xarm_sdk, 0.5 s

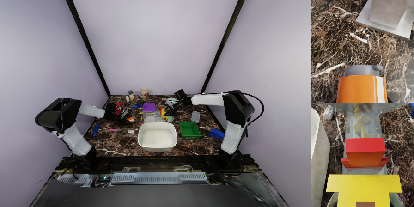R 323 -74 116, 3 76 -65, 100 -5 0, 42. L 316 238 33, 29 -69 -66, -93 -38 -1, 48. Camera -170 14 643, 76 -1 -65, -1 -100 0
right.set_servo_cartesian([323.4, -74.0, 115.6, -179.8, -49.6, 87.2])
right.set_gripper_position(383)
left.set_servo_cartesian([316.1, 237.7, 32.6, -179.6, -48.3, -68.0])
left.set_gripper_position(435)

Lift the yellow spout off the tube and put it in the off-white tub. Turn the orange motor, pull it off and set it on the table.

right.set_servo_cartesian([323.5, -74.1, 115.5, -179.8, -49.7, 87.2])
right.set_gripper_position(284)
left.set_servo_cartesian([323.6, 239.6, 24.7, -179.3, -48.6, -67.2])
left.set_gripper_position(332)
